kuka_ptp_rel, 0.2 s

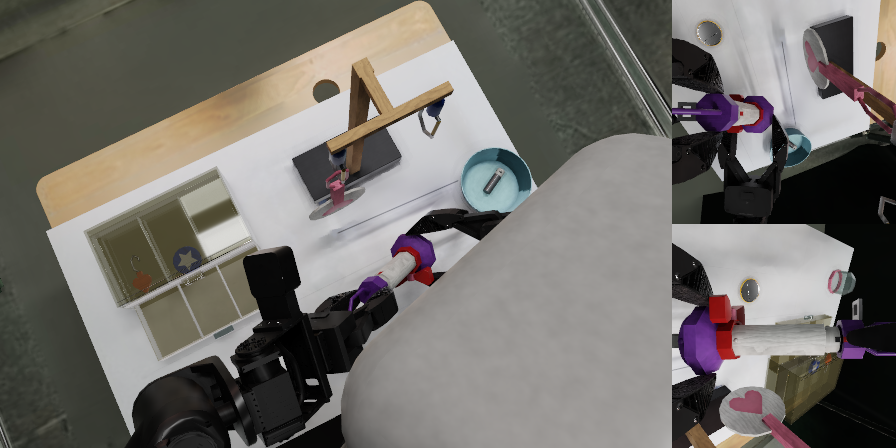R joints 16 -49 40 -92 14 -24 12, 209 -94 113, 34 78 -52, 92 -15 36, 66. L joints 8 49 -41 -134 88 38 37, 182 -2 219, 19 -61 -77, -33 -78 54, 37. Camera 157 65 1023, 16 -8 -98, -44 -90 0

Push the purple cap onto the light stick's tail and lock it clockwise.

R: GRIP(24.5)
L: PTP_REL {A1 -0.59, A2 -1.28, A3 -0.72, A4 1.20, A5 -0.78, A6 0.29, A7 -0.10}
L: GRIP(0.0)
